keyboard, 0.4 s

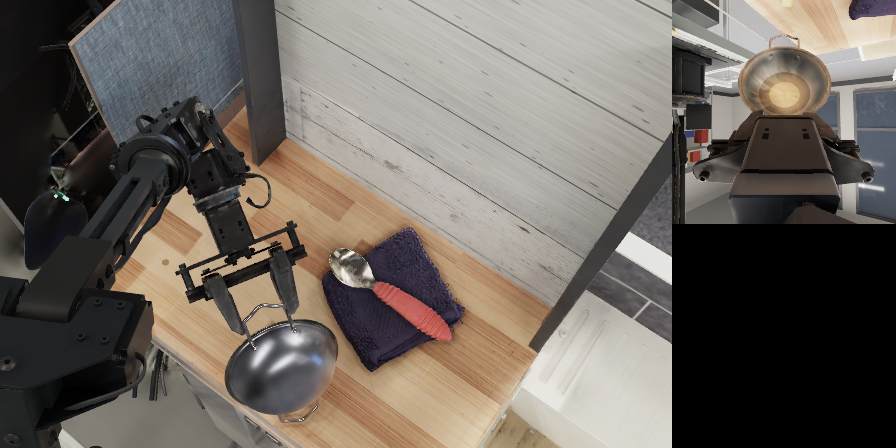R -59 626 228, 37 42 -83, 92 -1 40, 37. Camera 762, 0 90 44, 100 0 0

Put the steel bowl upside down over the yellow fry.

> a4 f15 w7 i1 q1 l1 x37
